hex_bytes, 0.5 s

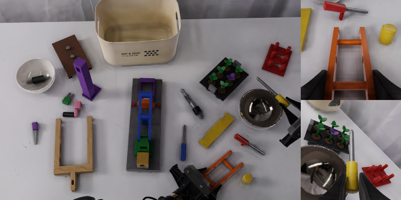R 359 844 414, -44 34 83, 66 -50 56, 15. L 158 952 242, 68 49 54, 62 0 -78, 52. Camera 968, 0 89 45, 100 0 0

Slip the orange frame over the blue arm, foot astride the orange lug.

800800800800800800FFF9B58197407C27CF7C1E40
